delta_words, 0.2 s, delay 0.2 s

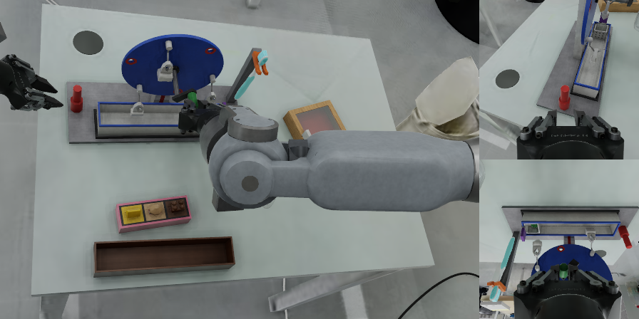R 140 701 451, -12 70 70, -98 0 -17, 14. L -86 815 489, 57 76 30, 47 0 -88, 29. Camera 880, 28 86 44, 95 -31 0

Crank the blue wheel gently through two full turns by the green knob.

R left 25 up 8 near 4 tipaway 0 close 14 L right 0 open 1
